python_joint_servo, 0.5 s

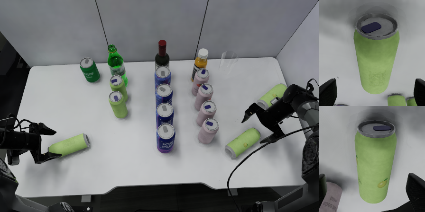R joints -15 103 -65 13 66 33, 291 -343 96, -10 26 -96, -84 -54 -6, 88. L joints 41 99 -51 -34 62 -49, 253 390 92, 18 -47 -87, 93 36 0, 87. Camera -3 11 870, 46 -1 -89, -2 -100 0
right.servo_j([-0.258, 1.802, -1.129, 0.229, 1.149, 0.577])
right.gripper.move(0.088)
left.servo_j([0.710, 1.727, -0.889, -0.601, 1.084, -0.851])
left.gripper.move(0.087)

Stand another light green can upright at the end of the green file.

right.servo_j([-0.255, 1.823, -1.112, 0.231, 1.165, 0.586])
left.gripper.move(0.088)
